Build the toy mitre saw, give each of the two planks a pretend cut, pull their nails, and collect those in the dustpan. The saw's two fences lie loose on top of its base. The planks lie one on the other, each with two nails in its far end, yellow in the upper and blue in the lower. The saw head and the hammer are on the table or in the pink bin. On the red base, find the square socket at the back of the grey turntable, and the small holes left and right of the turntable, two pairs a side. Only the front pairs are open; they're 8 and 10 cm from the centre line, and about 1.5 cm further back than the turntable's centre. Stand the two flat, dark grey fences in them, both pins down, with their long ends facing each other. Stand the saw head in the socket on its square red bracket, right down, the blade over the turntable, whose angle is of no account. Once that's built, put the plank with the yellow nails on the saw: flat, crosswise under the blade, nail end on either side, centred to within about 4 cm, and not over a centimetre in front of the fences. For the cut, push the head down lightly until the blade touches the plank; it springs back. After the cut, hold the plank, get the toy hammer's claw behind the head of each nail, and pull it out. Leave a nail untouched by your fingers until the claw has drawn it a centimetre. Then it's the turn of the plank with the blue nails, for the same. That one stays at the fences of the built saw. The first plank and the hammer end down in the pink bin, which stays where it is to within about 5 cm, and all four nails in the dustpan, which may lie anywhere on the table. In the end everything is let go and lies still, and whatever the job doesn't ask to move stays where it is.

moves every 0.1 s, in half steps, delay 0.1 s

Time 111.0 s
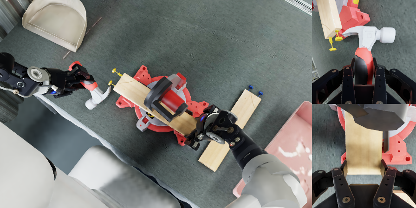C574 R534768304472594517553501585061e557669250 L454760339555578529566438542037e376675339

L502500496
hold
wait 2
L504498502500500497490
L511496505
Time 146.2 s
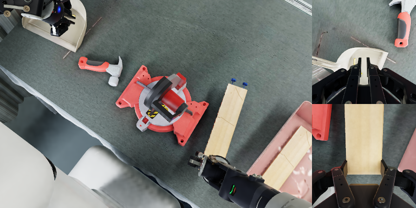C574 R546764273505598516594500466061e567658233 L443743384521594528515469594011e375673339

R497488475497480500490 L531466471486500483500
R495488476499478498490 L531468471486500483500
R495488472498472501490 L538462461483500480500
R497488475498480501490 L531468468488500484500
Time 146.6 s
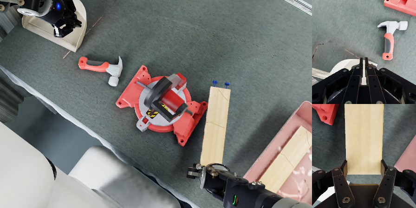C574 R545762268502599516599500485061e567654232 L450735377533593516511479597006e374671339

R497488475499480498490 L531468471486500483495
R492488471498472501490 L538462461481500479495
R495488476498478501490 L531468471488500484500
R497488475499478498490e506492471 L530468469488500484500
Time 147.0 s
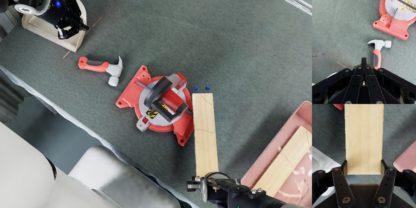C574 R543760262499599515600500503061e567650229 L457728369546589506509489599000e373670339

R493486469497470500490e507494461 L538462461482500478500
R494490477498482501490 L528474473487500485500
R495488476498480501490 L521480478490500490500
R493486466498468501490 L525474473488500486500
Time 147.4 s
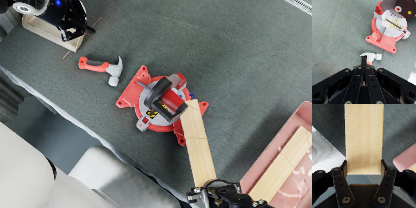C574 R542757257497599513598500521061e568648224 L463721363556583497508498600000e372669339

R492484464497464500490e507492454 L516484481493500490500
R493484469497466500490e508500445 L504498495
R489494495501470502490
R489500520501470502490
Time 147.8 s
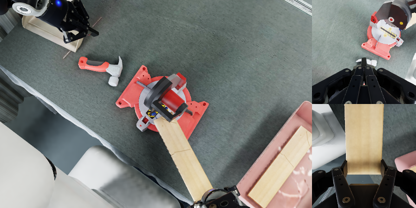C574 R540755251494599510589501546061e569646219 L466718360560580494508502600000e372669339

R492508547501472502490e499516530
R492514565501478502490e498526538
R490516559502484503490
R490514559501484502490
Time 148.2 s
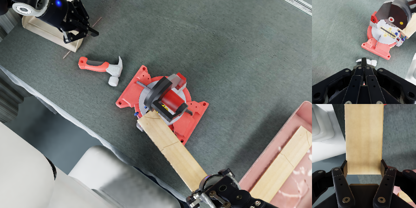C574 R539756261490599510579501562061e568649225 L466719360560580494508502600000e372669339

R492516565501482502490
R488518570502480503490
R493512542501490502490 Le502490503
R493510542502490499490 Le502490503
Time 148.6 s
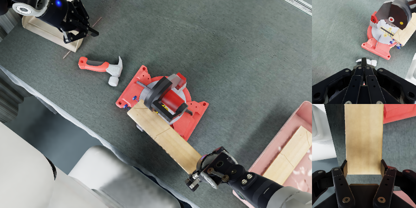C574 R537759273488599510571502571061e565651237 L466719360560580494508502600000e372669339

R492514557501486502490
R486516571502482503490
R493512542501490502490
R493512539501490502490
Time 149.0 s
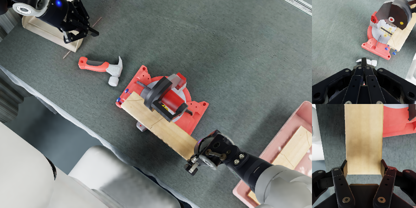C574 R536762284486599510564502577061e561654246 L466719360560580494508501600000e372668339

R495514548501488502490
R490512551503490500490
R490512539500492500490
R495508523
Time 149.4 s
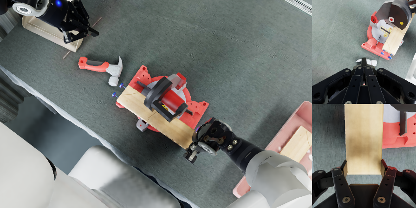C574 R535764293485598509558501582061e558657252 L466719360560580494508501600000e372668339

R494506519501496502490e495514506
R495506521e495514506
R495506518
R496504515500498500490
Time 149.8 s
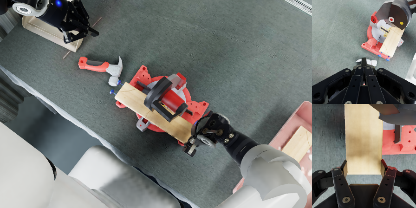C574 R534765297484598509556501583061e556660254 L466719360560580494508501600000e372668339

R495504513
R495504513
R496504512500498500490
R496504512
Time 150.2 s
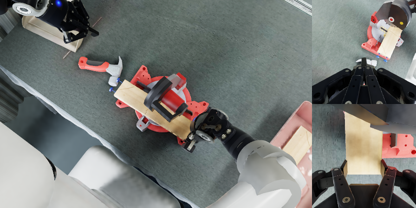C574 R534766300484598509555501584061e554661256 L466719360560580494508501600000e372668339

R496504508
R495502503
hold
hold
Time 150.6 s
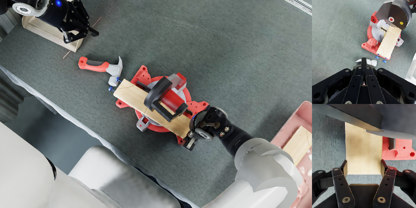C574 R533767301484598509554501584061e554662257 L466719360560580494508501600000e372668339

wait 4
R503504505501498502490
R504506509
R505508511503498500490
R504508509
R506508508
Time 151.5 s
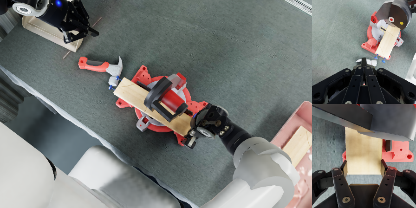C574 R534768303483598510553500585061e553663258 L466719360560580494508501600000e372668339

R503508508
R503508508503498500490
R502506503503498500514
R502502499500500500510
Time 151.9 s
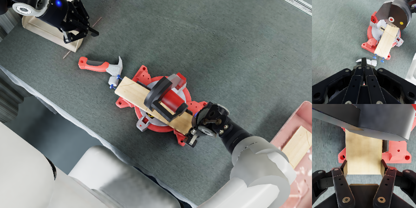C574 R535769305483598511553500585061e552664259 L466719360560580494508501600000e372668339

R502500499500500500507
hold
hold
hold
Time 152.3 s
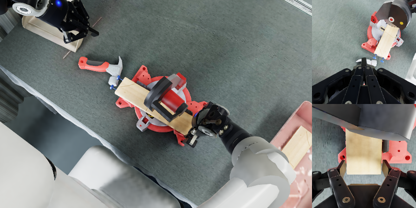C574 R535769305483598511553500585070e552665259 L466719360560580494508501600000e373668339

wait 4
L525500487
L551502471
L540502474
L539502475
L552502470
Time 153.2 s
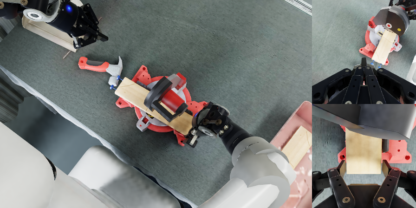C574 R535769305483598511553500585070e552665259 L473719356560580495507502600000e377670341

L561502462
L559504466
L561504465
L564502462
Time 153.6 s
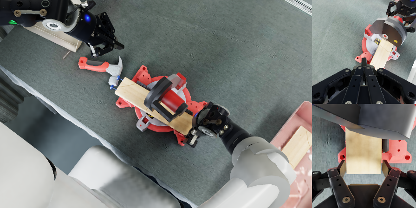C574 R535769305483598511553500585070e552665259 L485719350560580495507502600000e386673343

L564502462
L564502462e560528502
L562504463e562528498
L564504462
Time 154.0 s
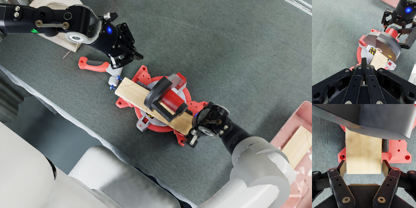C574 R535769305483598511553500585070e552665259 L498720342560580494507501600000e398677344

L562504463
L561504465
L558510464
L555514464
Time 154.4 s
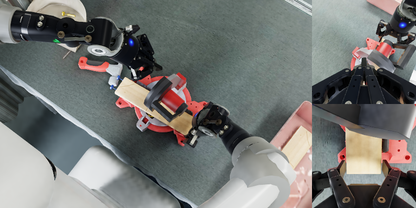C574 R535769305483598511553500585070e552665259 L511721335560580494507502600000e411680343

L531520468
L509524474
L488528476
L480528472
